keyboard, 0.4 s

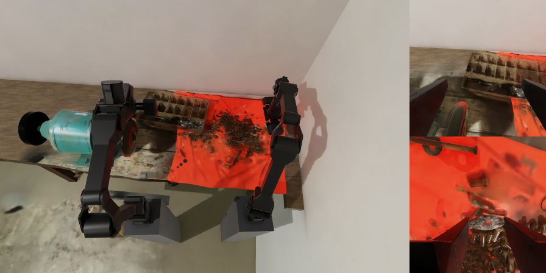R 303 850 532, -1 100 3, 5 3 -100, 39. L -252 633 484, -1 62 78, 100 1 0, 86. Camera 924, 1 88 48, 100 -1 0

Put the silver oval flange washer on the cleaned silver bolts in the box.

R> a106 r4 w42 i2 q24 l1 x4
